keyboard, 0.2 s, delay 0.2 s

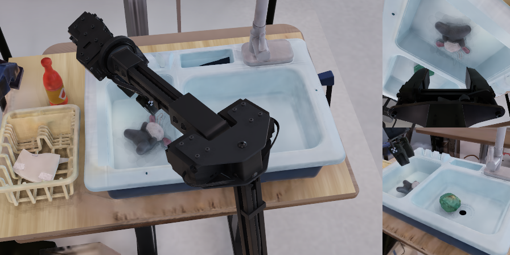R -78 612 512, 37 92 8, -62 18 77, 55. Camera 722, 0 80 60, 100 0 0

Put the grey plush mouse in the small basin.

esc
